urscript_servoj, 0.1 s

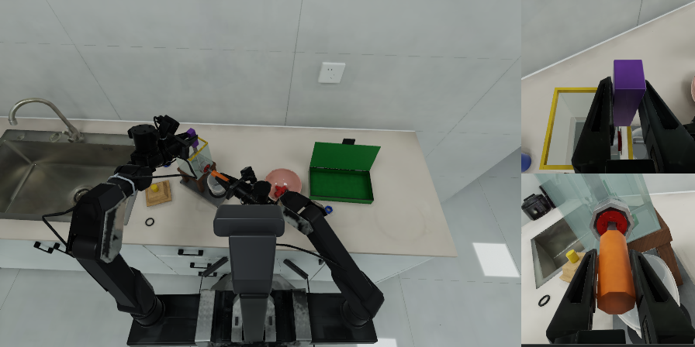R joints 46 144 -72 -82 10 20, 406 124 139, 56 82 8, 75 -47 -46, 22. L joints -9 93 -71 -11 -23 9, 455 201 314, 78 -53 -33, -55 -83 1, 18. Camera -95 -14 981, 52 -1 -85, 0 -100 1
servoj([0.7974, 2.5102, -1.2514, -1.4310, 0.1803, 0.3554]) # right
rq_move(202) # right
servoj([-0.1629, 1.6273, -1.2355, -0.1876, -0.4100, 0.1609]) # left
rq_move(212) # left

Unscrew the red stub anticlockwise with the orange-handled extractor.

servoj([0.7930, 2.5119, -1.2433, -1.4408, 0.1754, -0.0865]) # right
rq_move(255) # right
servoj([-0.1540, 1.6322, -1.2385, -0.1889, -0.4142, 0.1619]) # left
rq_move(255) # left
